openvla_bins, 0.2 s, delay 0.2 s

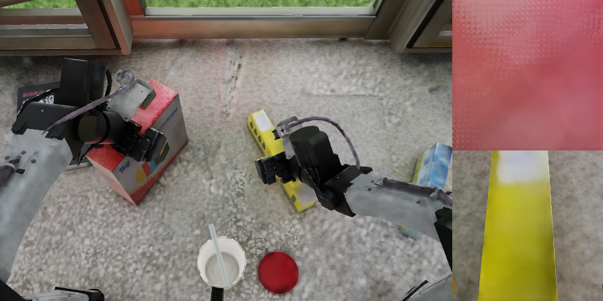R 131 8 837, -30 -26 92, 91 -37 19, 94. L -179 -43 722, 30 -2 95, 84 48 -25, 94. Camera 800, 0 -44 -90

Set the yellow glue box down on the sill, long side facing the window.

128 129 128 128 128 127 255 128 128 128 128 128 128 255
